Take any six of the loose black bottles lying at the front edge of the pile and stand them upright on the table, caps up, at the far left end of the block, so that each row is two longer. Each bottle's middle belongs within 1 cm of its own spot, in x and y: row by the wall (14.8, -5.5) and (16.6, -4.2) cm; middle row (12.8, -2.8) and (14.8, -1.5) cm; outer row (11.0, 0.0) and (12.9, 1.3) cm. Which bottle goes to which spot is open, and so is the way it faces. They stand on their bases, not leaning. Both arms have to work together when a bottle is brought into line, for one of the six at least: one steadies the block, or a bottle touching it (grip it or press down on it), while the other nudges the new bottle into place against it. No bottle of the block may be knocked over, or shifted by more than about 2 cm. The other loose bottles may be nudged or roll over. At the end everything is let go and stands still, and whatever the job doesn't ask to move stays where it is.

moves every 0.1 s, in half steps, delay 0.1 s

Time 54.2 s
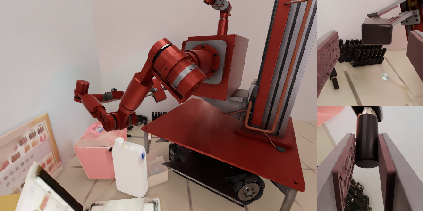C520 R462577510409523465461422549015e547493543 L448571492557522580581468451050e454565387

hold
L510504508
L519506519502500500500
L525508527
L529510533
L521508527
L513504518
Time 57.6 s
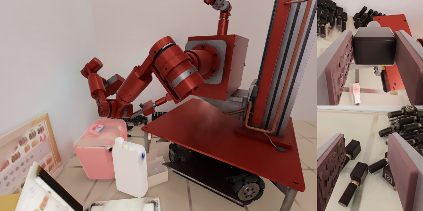C520 R447617511412546493498510599031e546526540 L443569499541557571584446494030e448552394

R489616474441550472500 L480498513462474497490
R493590476468528485500 L480498513462474497490
R497562472490506496500 L480498513464474499490
R499532482 L484498512472478499490
R500510494 L490496510480482499490
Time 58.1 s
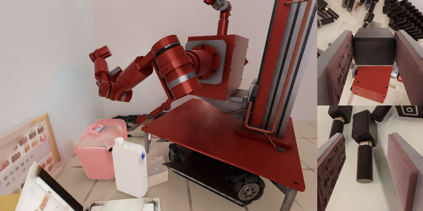C520 R445640506419559499528541587031e548545530 L438569502528578556579448533030e447537405

R500500498 L496498506490492502490
hold
hold
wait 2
R496510494
R492522488502502500500
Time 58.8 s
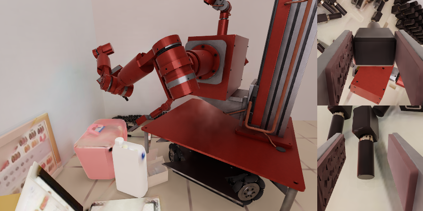C520 R444641505419559499528541587031e549548527 L437569504525582552577450541030e448532408

R497532482
R497534480
R498524484
R500516488
R502506502512490496492
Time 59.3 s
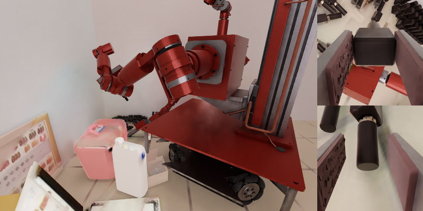C520 R443647502419559500529540587031e551554520 L437569504525582552577450541030e448532408

R504500510524480495492
R500500514524478495500
R500502516526478495500
R500506504514488496500
R496510496
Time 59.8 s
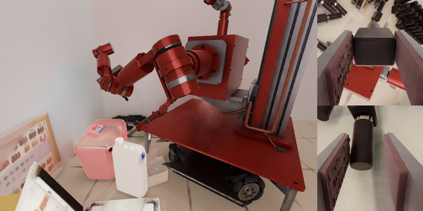C520 R443648504422562498515521597024e550553520 L437569504525582552577451541030e448532408

R498508496500500500477
R502502494500498500477
R502500500500500500485
R500500500500500500486
R500500500500500500486
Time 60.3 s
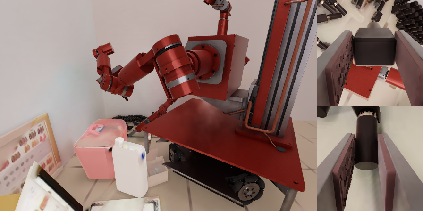C520 R443649503422563498515521597015e550553519 L437569504525582552577451541030e448532408

R500490500
R500482500
R498468500
R498454504
R498470506
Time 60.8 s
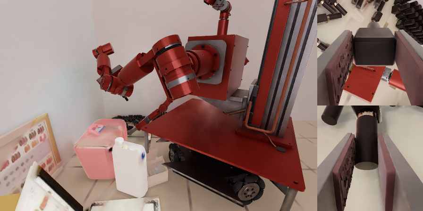C520 R443644503422563498514521597015e548549522 L437569504525582552577451541030e448532408

R498490504
hold
hold
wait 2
R512476504506494496490
R526452509510490492490
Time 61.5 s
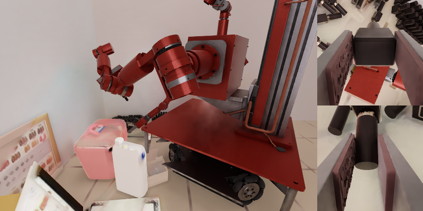C520 R444641503423563497514521597015e546542524 L437569504525582552577451541030e448532408

R543442543490522484490
R560444576471554475490
R560460576459574479490
R550474569454588485490
R548486561452594489490
